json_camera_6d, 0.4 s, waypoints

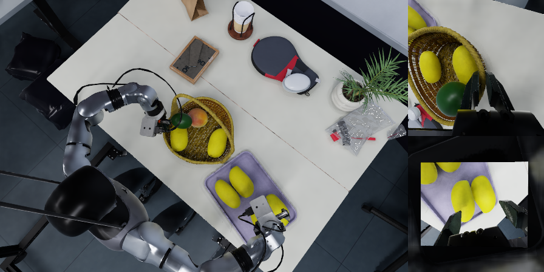R 214 259 943, 21 -4 98, 85 -49 -20, 80. L -137 -19 1045, 24 61 76, -92 -12 39, 11. Camera 1075, 0 -27 -96
{"right": {"position": [0.214, 0.259, 0.943], "rotation": [-0.485, -0.872, 0.070, 0.849, -0.488, -0.203], "gripper": 0.080}, "left": {"position": [-0.137, -0.019, 1.045], "rotation": [-0.323, 0.784, -0.530, -0.915, -0.117, 0.385], "gripper": 0.011}}

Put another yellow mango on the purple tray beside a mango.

{"right": {"position": [0.202, 0.267, 0.934], "rotation": [-0.383, -0.924, -0.015, 0.920, -0.379, -0.099], "gripper": 0.082}, "left": {"position": [-0.137, -0.019, 1.045], "rotation": [-0.322, 0.784, -0.530, -0.916, -0.117, 0.384], "gripper": 0.000}}
